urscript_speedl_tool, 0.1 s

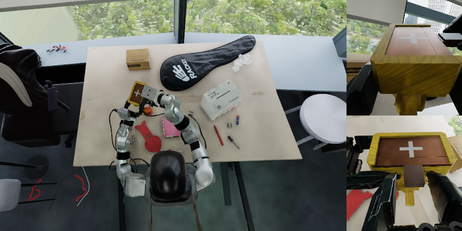R -128 800 377, -73 55 40, 33 -23 92, 34. L -178 839 379, 34 -26 91, 90 -18 -39, 62. Camera 1039, 0 94 33, 100 0 0

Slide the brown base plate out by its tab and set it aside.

speedl(in_tool([0.010, 0.016, -0.014, -0.07, 0.03, -0.06]), a=5) # right
rq_move(255) # right
speedl(in_tool([-0.004, 0.001, -0.001, 0.00, 0.00, 0.00]), a=5) # left
rq_move(189) # left
